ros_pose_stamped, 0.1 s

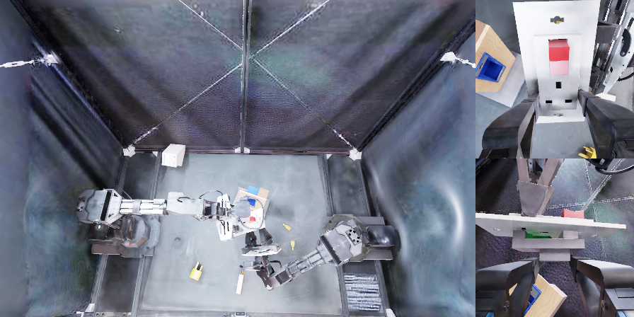R 0 -45 262, 87 30 39, 0 -79 61, 32. L -4 8 286, 0 -58 -81, -99 -12 9, 42. Camera -219 18 1251, 44 0 -90, 2 -100 1
right_pose: {position: {x: -0.0002, y: -0.0449, z: 0.2617}, orientation: {x: 0.476, y: 0.279, z: 0.818, w: 0.161}}
right_gripper: {position: 0.0316}
left_pose: {position: {x: -0.0043, y: 0.0082, z: 0.2864}, orientation: {x: 0.722, y: -0.620, z: 0.198, w: 0.235}}
left_gripper: {position: 0.0420}

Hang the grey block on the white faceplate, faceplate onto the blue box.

right_pose: {position: {x: -0.0002, y: -0.0448, z: 0.2616}, orientation: {x: 0.476, y: 0.279, z: 0.818, w: 0.162}}
right_gripper: {position: 0.0000}
left_pose: {position: {x: -0.0034, y: 0.0056, z: 0.2873}, orientation: {x: 0.707, y: -0.636, z: 0.206, w: 0.232}}
left_gripper: {position: 0.0004}
